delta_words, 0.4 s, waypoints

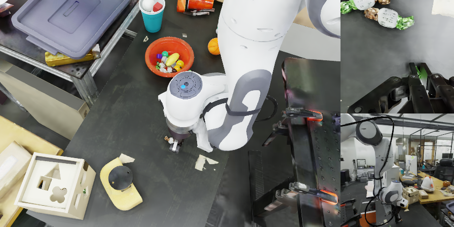R 38 855 325, -1 100 0, -33 0 -94, 12. Camera 868, 1 89 45, 100 -1 0

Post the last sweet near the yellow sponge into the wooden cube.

R up 22 near 4 tipaway 0 close 12
